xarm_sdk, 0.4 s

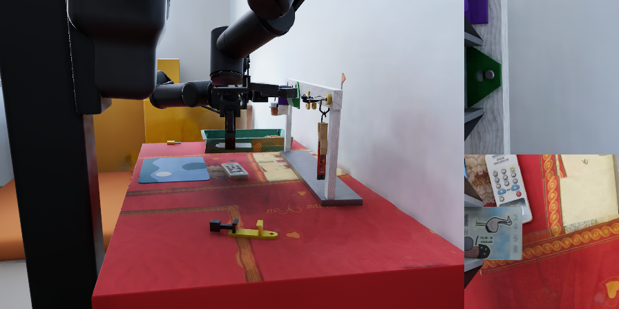R 224 -53 110, 0 0 -100, -17 -99 0, 55. L 424 52 238, 100 -7 1, -7 -100 0, 67. Camera 73 -1070 334, 15 96 -24, 99 -15 0
right.set_servo_cartesian([224.0, -52.9, 109.9, -179.8, -0.1, -9.7])
right.set_gripper_position(440)
left.set_servo_cartesian([424.3, 51.8, 237.7, -10.5, -89.6, -173.6])
left.set_gripper_position(535)

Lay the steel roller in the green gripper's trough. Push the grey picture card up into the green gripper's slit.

right.set_servo_cartesian([224.0, -53.0, 109.9, -179.8, 0.0, -9.8])
right.set_gripper_position(390)
left.set_servo_cartesian([425.8, 53.0, 238.8, 3.1, -89.2, -187.1])
left.set_gripper_position(636)
